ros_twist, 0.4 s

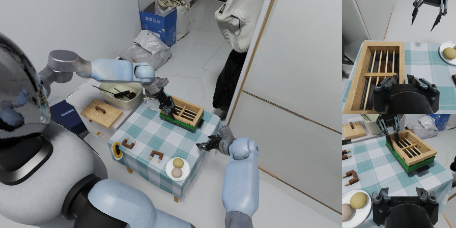R 525 -232 98, 29 63 -72, 91 -42 0, 75. L 589 -38 91, 3 -57 -82, -100 -5 0, 25. Camera -26 -387 1001, 53 33 -78, 52 -86 0

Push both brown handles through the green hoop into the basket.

right_twist: {linear: {x: -0.029, y: 0.040, z: 0.027}, angular: {x: -0.28, y: -0.23, z: 0.39}}
right_gripper: {position: 0.076}
left_twist: {linear: {x: -0.027, y: 0.022, z: 0.083}, angular: {x: -0.01, y: -0.01, z: 0.00}}
left_gripper: {position: 0.026}
